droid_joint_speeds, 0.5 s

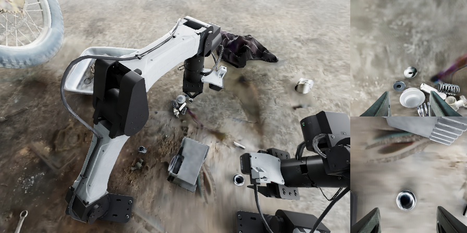R joints -2 56 39 -74 -30 -94, 123 -172 110, 0 50 -87, 100 3 2, 54. L joints -32 141 130 -78 0 58, 412 -2 67, 3 -2 -100, -100 -1 -3, 39. Camera 52 -2 562, 44 10 -89, 11 -99 -5

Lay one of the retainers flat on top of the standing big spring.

[0.00, 0.00, 0.00, 0.00, 0.00, 0.00, 0.45, 0.00, -0.01, -0.07, 0.07, 0.00, -0.01, 0.60]
